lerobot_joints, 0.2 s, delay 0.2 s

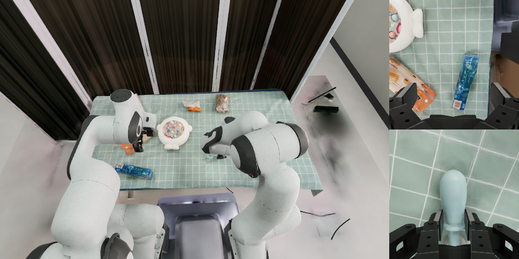R joints 18 14 -1 -148 22 160 25, 417 -123 39, -4 11 -99, -96 -28 1, 25. L joints 1 -42 -1 -153 0 113 46, 339 249 327, 4 0 -100, -100 1 -4, 85. Camera -138 2 1166, 54 1 -84, 1 -100 -1
{"right_j1.pos": 18.0, "right_j2.pos": 13.6, "right_j3.pos": -1.2, "right_j4.pos": -148.0, "right_j5.pos": 21.9, "right_j6.pos": 160.2, "right_j7.pos": 25.0, "right_grip.pos": 29, "left_j1.pos": 0.8, "left_j2.pos": -41.6, "left_j3.pos": -0.9, "left_j4.pos": -152.5, "left_j5.pos": -0.4, "left_j6.pos": 113.4, "left_j7.pos": 45.7, "left_grip.pos": 100}

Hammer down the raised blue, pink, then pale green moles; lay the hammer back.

{"right_j1.pos": 17.8, "right_j2.pos": 13.5, "right_j3.pos": -1.2, "right_j4.pos": -147.8, "right_j5.pos": 22.3, "right_j6.pos": 159.6, "right_j7.pos": 24.6, "right_grip.pos": 58, "left_j1.pos": 0.8, "left_j2.pos": -41.6, "left_j3.pos": -0.9, "left_j4.pos": -152.5, "left_j5.pos": -0.4, "left_j6.pos": 113.4, "left_j7.pos": 45.7, "left_grip.pos": 100}
